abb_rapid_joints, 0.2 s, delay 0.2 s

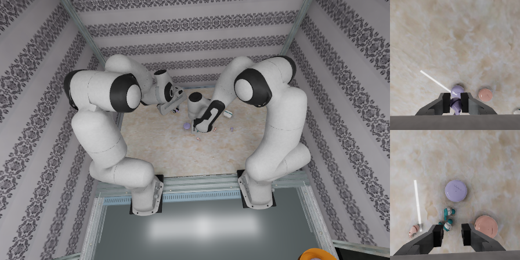R joints 15 25 20 -138 -31 164 25, 377 11 68, 6 5 -100, 99 -12 5, 25. L joints -13 15 -6 -136 -16 143 0, 451 130 130, -16 -15 -97, 64 -77 1, 15. Camera -191 -2 981, 49 1 -87, -5 -100 -5
T_ROB_R: MoveAbsJ [15.2,25.1,20.3,-138.5,-31.0,164.5,24.6], vmax, fine, tool0;
T_ROB_R: g_MoveTo 25.4;
T_ROB_L: MoveAbsJ [-12.8,14.8,-6.2,-135.7,-16.1,142.9,-0.3], vmax, fine, tool0;
T_ROB_L: g_MoveTo 14.8;

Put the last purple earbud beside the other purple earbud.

T_ROB_R: MoveAbsJ [8.6,21.0,23.0,-143.8,-25.1,174.1,28.0], vmax, fine, tool0;
T_ROB_R: g_MoveTo 26.4;
T_ROB_L: MoveAbsJ [-11.1,27.4,-10.0,-115.9,-22.8,127.0,0.8], vmax, fine, tool0;
T_ROB_L: g_MoveTo 11.1;
